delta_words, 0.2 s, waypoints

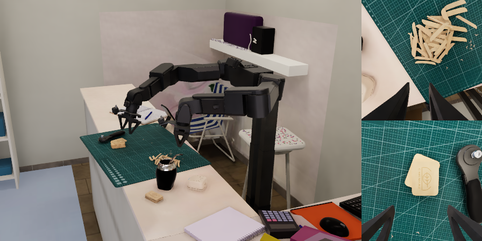R -269 693 1768, -25 95 -20, -62 0 78, 76. L -4 657 1517, -14 99 1, 2 -1 100, 28. Camera 772, 0 34 94, 100 0 0

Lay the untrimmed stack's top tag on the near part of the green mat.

R down 11 away 4 tipaway 1 cw 1 open 1 L right 17 up 20 near 16 cw 1 tipleft 1 open 1
